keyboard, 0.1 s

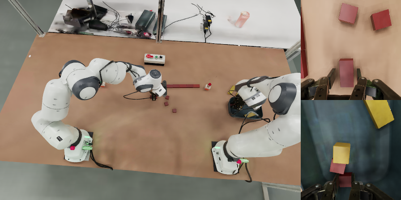R 670 1158 446, -17 98 3, -23 -1 -97, 27. L 43 1165 521, 0 100 0, 2 0 -100, 46. Camera 1178, 1 92 39, 100 -2 0

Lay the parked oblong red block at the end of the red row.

R> d1 r9 s1 x27 L> r2 s1 x40
